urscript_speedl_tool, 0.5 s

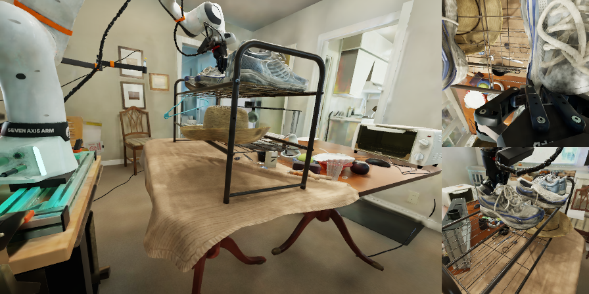R 7 -134 975, 20 97 -14, -40 20 90, 11. Camera 262, 1 23 97, 100 -6 0

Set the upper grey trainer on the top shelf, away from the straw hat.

speedl(in_tool([0.000, 0.002, 0.005, 0.00, 0.00, 0.00]), a=5)
rq_move(255)
